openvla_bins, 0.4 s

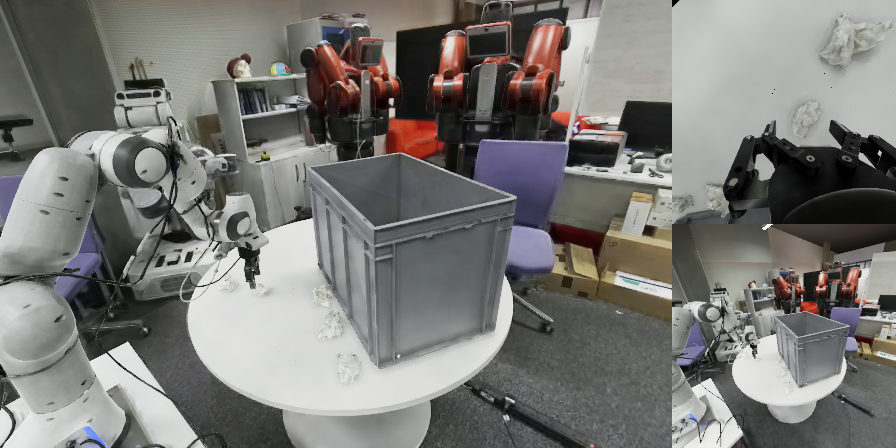R -295 214 1232, 8 91 41, -6 -41 91, 86. Camera 742, -7 -91 -41

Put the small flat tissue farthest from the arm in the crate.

129 138 133 128 128 128 255
